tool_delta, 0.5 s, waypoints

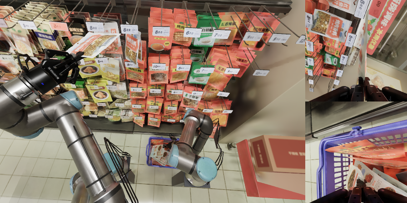R 161 1624 430, -51 85 12, 84 53 -12, 2. L -233 345 394, 64 0 77, -29 -93 24, 4. Camera 1941, 2 85 53, 100 -2 0

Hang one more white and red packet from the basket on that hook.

R501463480500500500498 L500500500500500500496
